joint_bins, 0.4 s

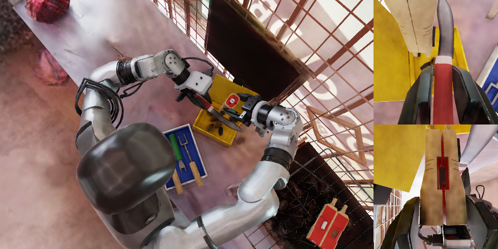R joints -116 -34 121 46 -85 13 -69, 333 34 174, -16 76 -63, -98 -22 -1, 42. L joints -50 62 -20 -13 -37 47 -60, 291 83 126, 18 -77 -61, -97 -24 2, 18. Camera 89 -77 867, 16 20 -97, 78 -63 0

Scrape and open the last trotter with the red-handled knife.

128 128 128 128 128 128 128 0 119 130 130 126 124 138 126 0
